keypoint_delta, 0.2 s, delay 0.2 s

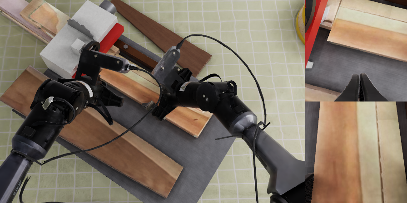R 8 815 334, -54 77 34, 53 0 85, 82. L -119 732 309, 17 87 46, 94 -1 -33, 0. Camera 934, 0 93 36, 100 0 0

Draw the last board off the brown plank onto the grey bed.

R495501503507497514492499486 L504502503496503496496502496
